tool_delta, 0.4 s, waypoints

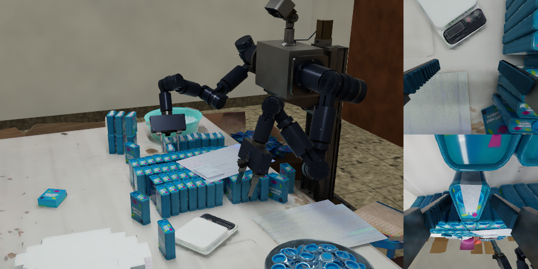R -143 773 1921, 11 86 -49, 97 0 22, 62. L 153 732 1459, -28 96 -10, -33 0 94, 91. Camera 864, 0 34 94, 100 0 0

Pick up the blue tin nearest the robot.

R501500502500500500456 L501499499500501500499
